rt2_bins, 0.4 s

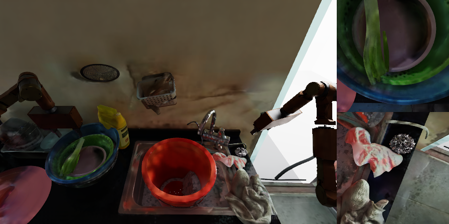R 667 -427 256, 35 13 -93, 34 -94 0, 84. L 624 431 273, 17 -1 -98, 0 -100 1, 84. Base. Camera 113 2 756, 81 0 -58, 0 -100 0

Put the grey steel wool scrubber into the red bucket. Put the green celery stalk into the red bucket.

0 128 128 128 128 128 128 1 128 128 128 128 128 128 1 143 126 128
